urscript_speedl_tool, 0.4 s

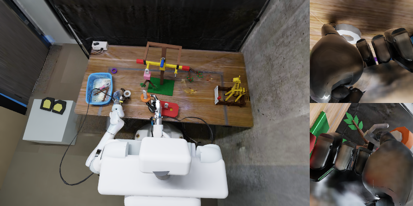R -63 1104 477, -78 -9 62, -63 -1 -78, 11, tips -23 -151 235, -24 -169 236, -7 -144 142, 13 -145 137, 32 -150 128. L -247 1245 564, 38 86 33, -66 0 75, 59, tips -40 135 234, -41 208 235, -12 152 144, 5 158 133, 24 163 123. Camera 1254, 0 93 36, 100 0 0

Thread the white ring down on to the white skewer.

speedl(in_tool([0.000, 0.000, 0.000, 0.00, 0.00, 0.00]), a=5) # right
rq_move(255) # right
set_thumb([0.000, 0.000, 0.000]) # right
set_index([0.000, 0.000, 0.000]) # right
set_middle([0.000, 0.000, 0.000]) # right
set_ring([0.000, 0.000, 0.000]) # right
set_little([0.000, 0.000, 0.000]) # right
speedl(in_tool([-0.053, -0.001, -0.094, 0.01, 0.00, 0.00]), a=5) # left
rq_move(215) # left
set_thumb([0.000, 0.000, 0.000]) # left
set_index([0.000, 0.000, 0.000]) # left
set_middle([0.000, 0.000, 0.000]) # left
set_ring([0.000, 0.000, 0.000]) # left
set_little([0.000, 0.000, 0.000]) # left
